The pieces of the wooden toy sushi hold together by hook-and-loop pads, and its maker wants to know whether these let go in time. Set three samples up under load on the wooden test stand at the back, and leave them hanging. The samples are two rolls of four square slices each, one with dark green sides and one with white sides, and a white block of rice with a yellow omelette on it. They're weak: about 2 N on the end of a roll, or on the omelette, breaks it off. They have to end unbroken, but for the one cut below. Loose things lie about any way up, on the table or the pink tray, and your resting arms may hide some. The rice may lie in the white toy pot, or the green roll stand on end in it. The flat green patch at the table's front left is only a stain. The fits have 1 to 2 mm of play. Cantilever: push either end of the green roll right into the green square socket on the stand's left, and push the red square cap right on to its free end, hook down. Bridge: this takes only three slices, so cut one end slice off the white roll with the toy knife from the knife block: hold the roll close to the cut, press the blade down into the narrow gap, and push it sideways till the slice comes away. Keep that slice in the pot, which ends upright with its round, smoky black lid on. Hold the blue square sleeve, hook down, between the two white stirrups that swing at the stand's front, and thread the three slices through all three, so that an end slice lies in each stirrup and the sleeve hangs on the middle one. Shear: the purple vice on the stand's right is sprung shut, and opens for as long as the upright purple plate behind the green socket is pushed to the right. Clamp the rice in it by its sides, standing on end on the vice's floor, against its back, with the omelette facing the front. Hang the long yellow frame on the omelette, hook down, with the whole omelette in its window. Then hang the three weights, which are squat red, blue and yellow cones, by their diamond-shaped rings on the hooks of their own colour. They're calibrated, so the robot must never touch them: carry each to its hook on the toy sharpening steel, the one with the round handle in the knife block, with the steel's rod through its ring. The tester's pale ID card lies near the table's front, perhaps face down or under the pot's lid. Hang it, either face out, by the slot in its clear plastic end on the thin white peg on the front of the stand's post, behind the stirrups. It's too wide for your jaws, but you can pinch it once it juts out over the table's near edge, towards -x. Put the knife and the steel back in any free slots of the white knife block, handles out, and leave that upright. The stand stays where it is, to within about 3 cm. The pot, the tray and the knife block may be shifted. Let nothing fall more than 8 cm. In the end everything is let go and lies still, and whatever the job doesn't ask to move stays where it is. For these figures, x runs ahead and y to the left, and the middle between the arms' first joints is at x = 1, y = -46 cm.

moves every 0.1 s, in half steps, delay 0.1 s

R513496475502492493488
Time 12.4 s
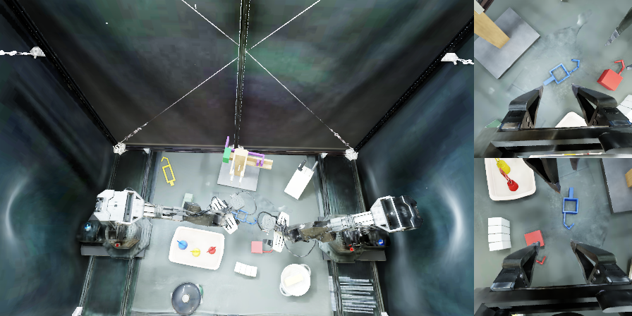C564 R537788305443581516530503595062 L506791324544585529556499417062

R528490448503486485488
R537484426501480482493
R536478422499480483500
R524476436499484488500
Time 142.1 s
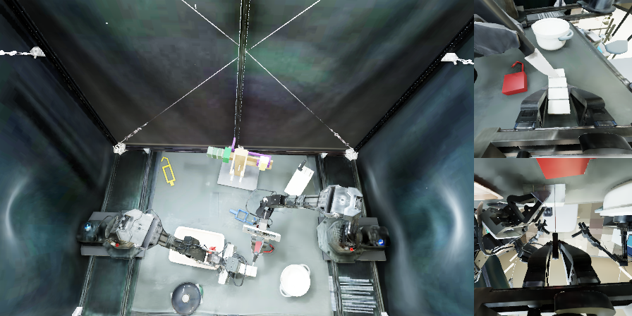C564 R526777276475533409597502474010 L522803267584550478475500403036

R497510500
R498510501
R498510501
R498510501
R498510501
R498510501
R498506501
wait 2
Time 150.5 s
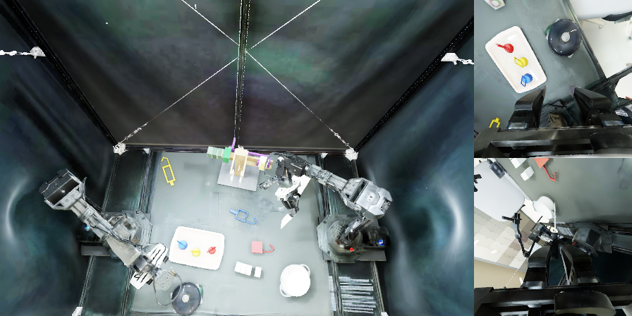C564 R565756317520562424555557561010 L438773266518598488445500417049

R541482577515470529491
R541482577516470528491
R542482578516470528491
R540482578516468528491
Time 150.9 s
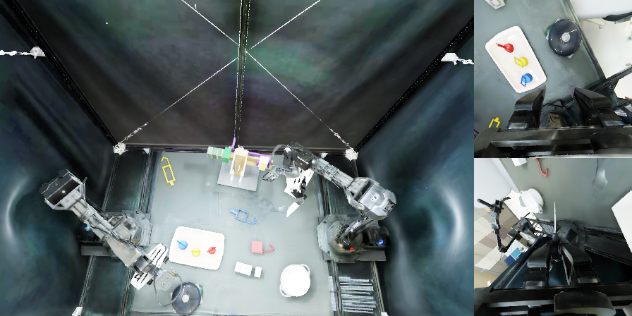C564 R572753329523571434530559575010 L438773266517598488445500416049

R541484580515468526491
R542484581517468525491
R543484583518470527491
R542484581518470527491
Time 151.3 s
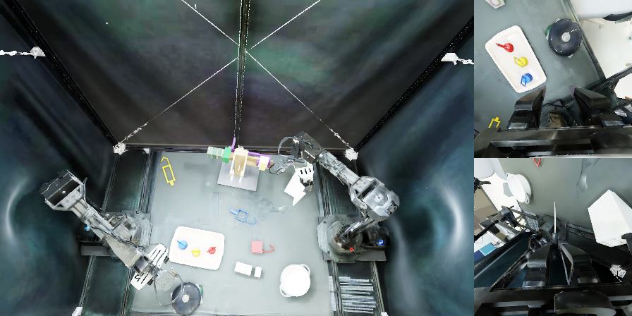C564 R580751341524580444503557582010 L438773266517598488445500416049

R540484582518470527491
R540486582517470525491
R542488584517470525491
R542490581517470525491
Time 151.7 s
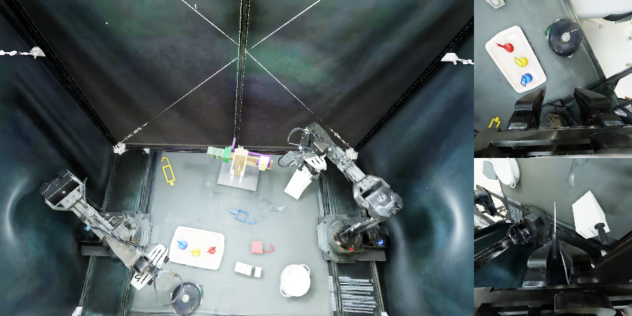C564 R587749353521587456477549584010 L438773266517598488445500416049

R540494582519468525491
R539498581518468524491
R541500580518468524491
R540508578518468524491
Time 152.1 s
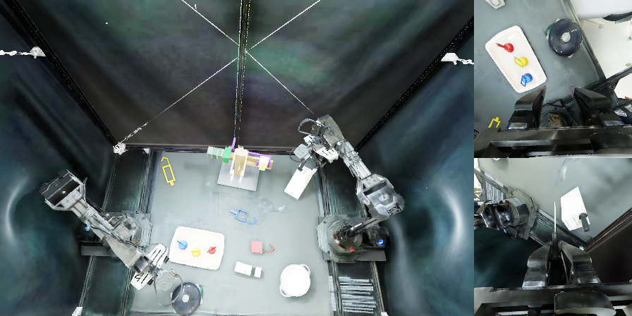C564 R594748366515593467452536580010 L438773266517598488445500416049

R538516576517468522491
R536524576516468521491
R531532570515470519491
R523528553510480513491
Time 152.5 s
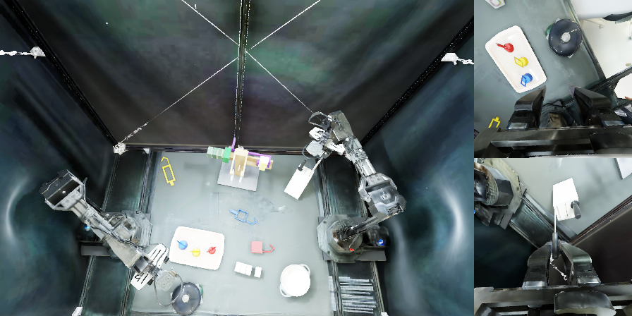C564 R600751377507597478431520569010 L438773266517598488445500416049

R519530541507484510491
R516534533505486506491
R518534529505488506491
R517530525504490505491
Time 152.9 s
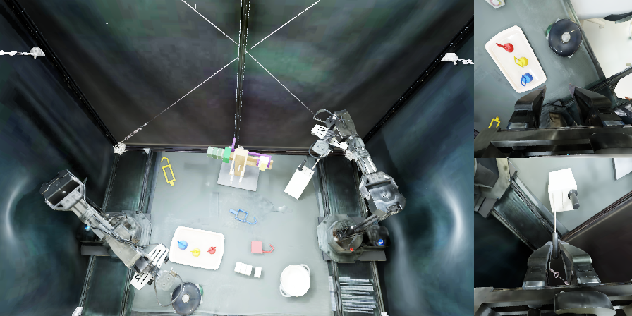C564 R602754383503599485422511561010 L438773266517598488445500416049

R512522516
R509522516501496502491
R509524516501496502491
R512524516501496502491
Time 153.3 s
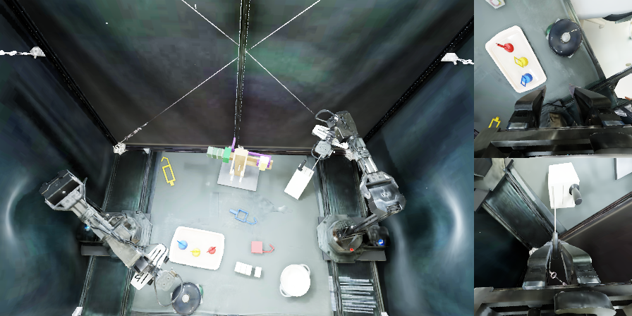C564 R603756386501599488418508557010 L438773266517598488445500416049

R512524516501494502491
R513524517501494502491
R513522513
R510518510
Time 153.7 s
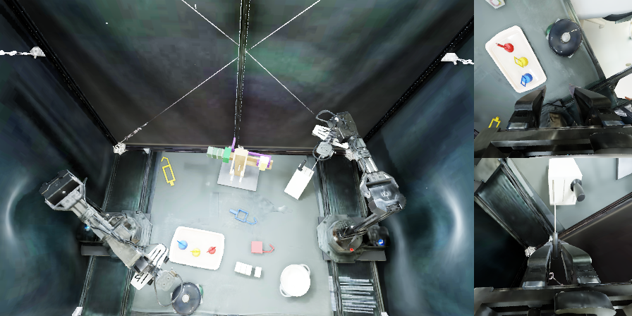C564 R604758387500600490416505554010 L438773266517598488445500416049

R508514507
R506512505
R506512505
R506512505
R506512505
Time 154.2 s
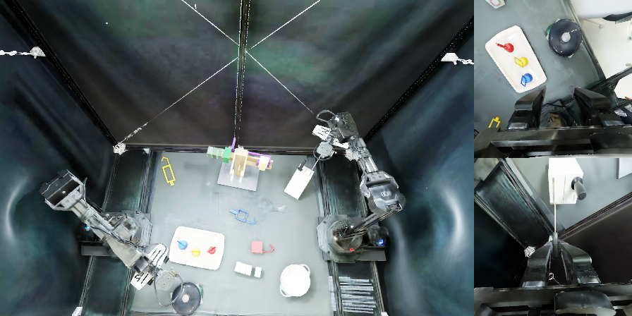C564 R604759388500600490416505554010 L438773266517598488446500416049

R506508505
R505506504
hold
hold
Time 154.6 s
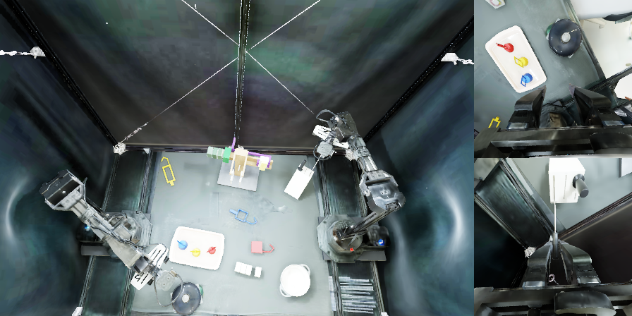C564 R605760388500599489416506554010 L438773266517598488446500416049

hold
R498502497
R496502491503500500491
R493502488
R492496486504500499491
R489494483
R489492486
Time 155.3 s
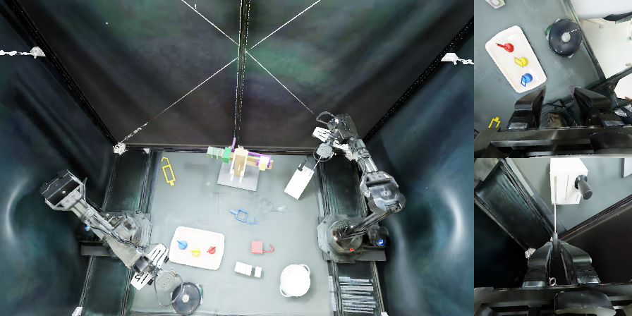C564 R605762387500599489416506554010 L438773266517598488446500416049

R490492490
R492494493
R495494496
R496492498
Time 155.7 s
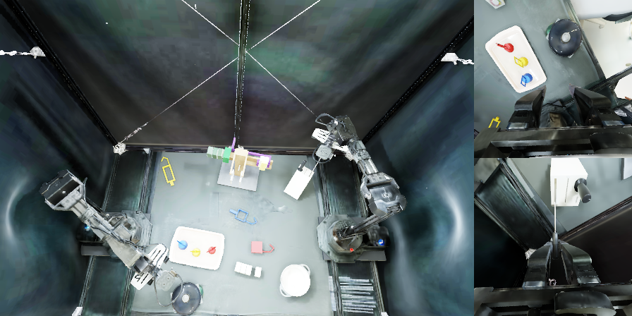C564 R604762386500599490416506554010 L438773266517598488446500416049

R496492498
R496492498
R496492498
R496492498
R496492498
R496492498
R496496498
hold
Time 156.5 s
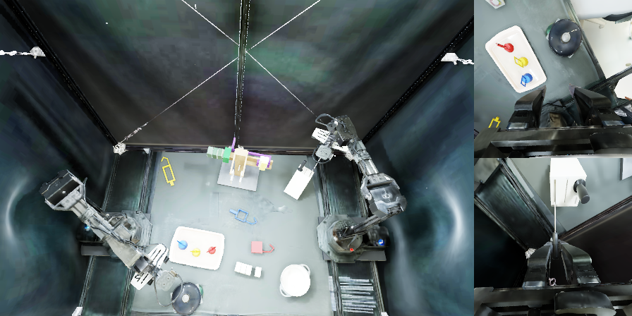C564 R604761385500600490416506554010 L438773266517598488446500416049

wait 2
R498502497
R497504492
R496508491
R494508489
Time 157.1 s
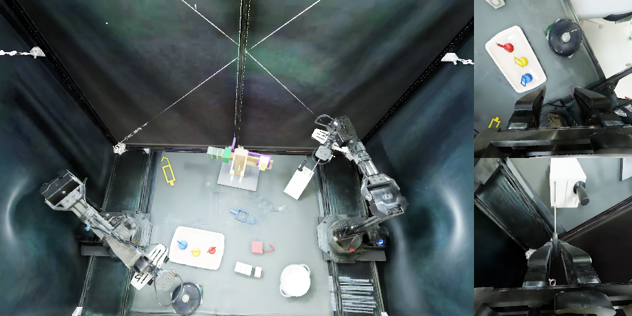C564 R603762385501600491416506554010 L438773266517598488446500416049

R494508489501502502491
R494508489
R496508491
R493510490
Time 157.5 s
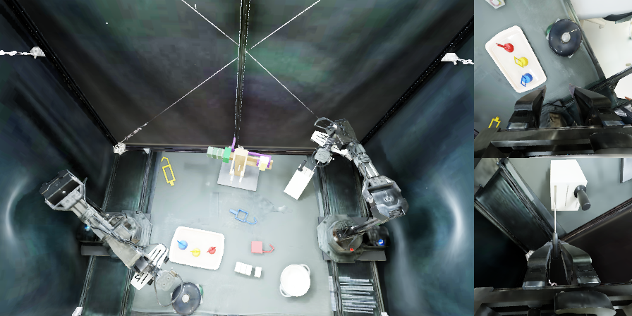C564 R603763383500600491416505555010 L438773266517598488446500416049

R495506494
R498504497
hold
hold
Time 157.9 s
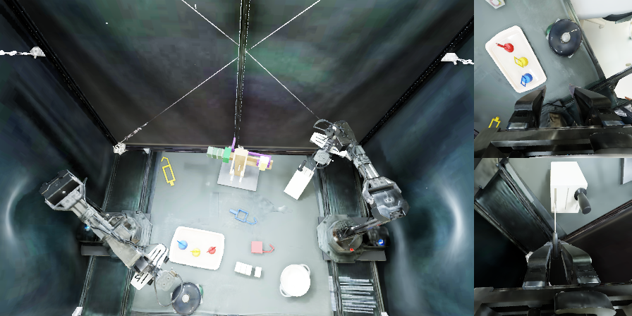C564 R602764382500600491416505555010 L438773266517598488446500416049

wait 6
R495510494
R490518487
R488522484
R485524481
R487524483497500502491
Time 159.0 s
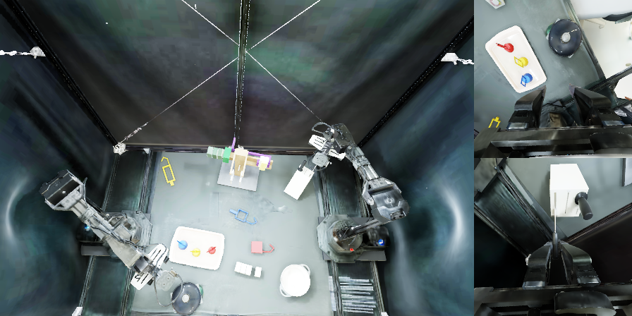C564 R601767380500600491417505555010 L438773266517598488446500416049

R487524483495500504491
R487524483492500506491
R486524485491500504491
R490522487491500504491
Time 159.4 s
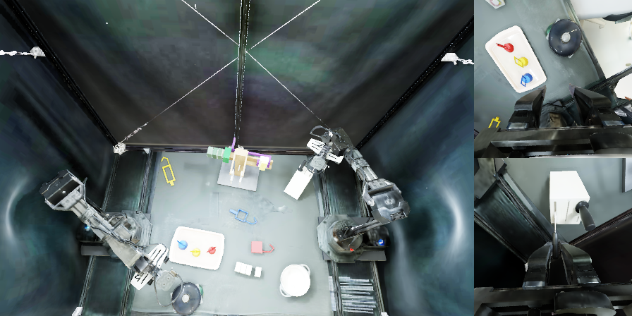C564 R599770377497599488417504556010 L438773266517598488446500416049

R493522490488498507491
R494520492486498508491
R495520494484498509491
R498520494482500509491
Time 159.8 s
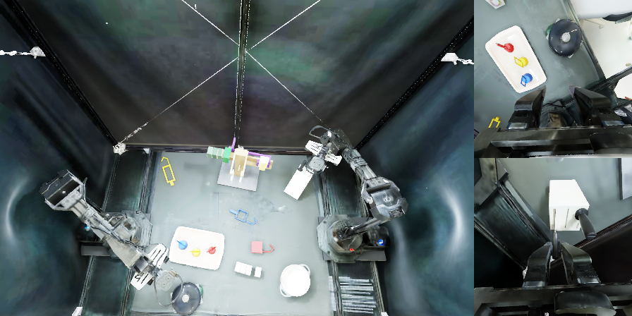C564 R597773375493598482416504555010 L438773266517598488446500416049

R498518494481500512491
R497510500487500510491
R499504506494500505491
R500502507
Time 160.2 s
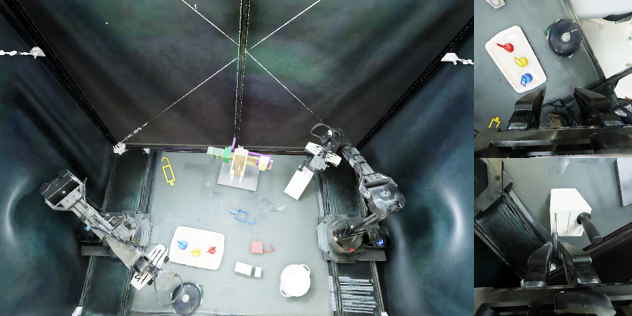C564 R597776373488596473416505554010 L438773266517598488446500416049

R500498507
R500498507
R500498507
R502498509
R500498507
R500498507
R500498507
R500498507
R500498507
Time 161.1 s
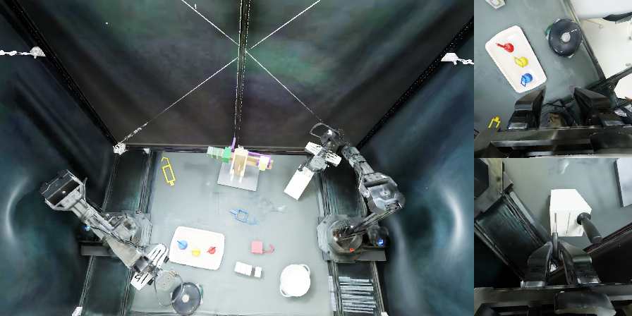C564 R597776373488595472416505554010 L438773266517598488446500416049

R502500506
R501500504
R501500502
hold
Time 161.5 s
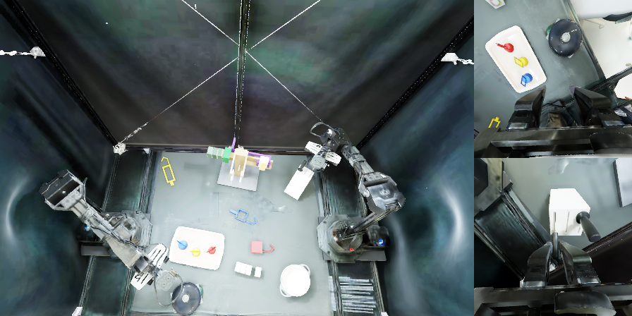C564 R596776374488595472416505554010 L438773266517598488446500416049

hold
R501502502500500500517
R501502502500500500517
R501500502500500500513
hold
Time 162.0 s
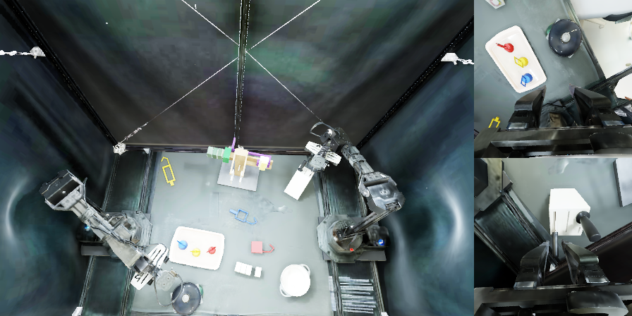C564 R597776374488595472416505554025 L438773266517598488446500416049

hold
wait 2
R503478508
R505456514
R500448493502506499500
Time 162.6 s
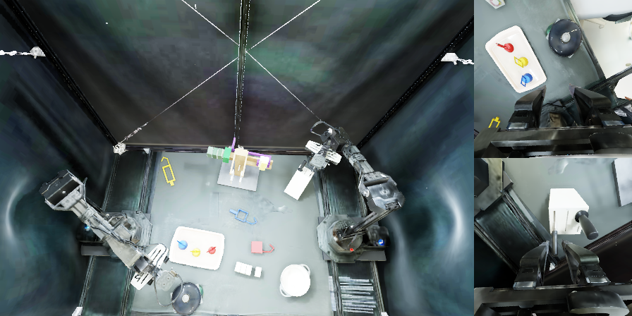C564 R597774375488595472416505554026 L438773266517598488446500416049

R492448470502512496500
R479458446505516494500
R468472429504516492500
R464486424501514492500
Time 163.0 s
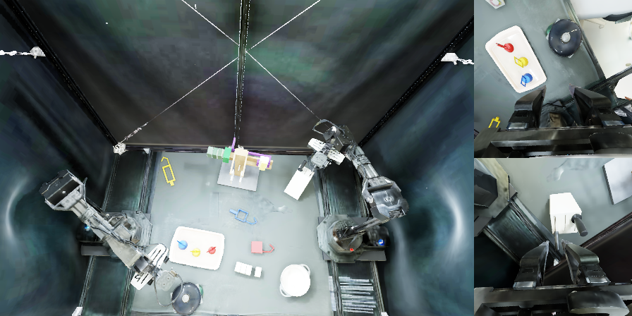C564 R596766370488596475421506561026 L438773266517598488446500416049

R463494422501516492500
R462500421501518492500
R458504419501518492500
R471504442501510494500
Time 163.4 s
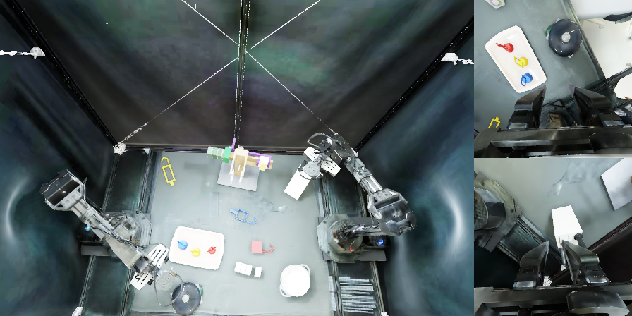C564 R589764358490597477429509570026 L438773266517598488446500416049

R470508445501512494500
R465512438500518493500
R456512426501518492500
R450514422502516493500
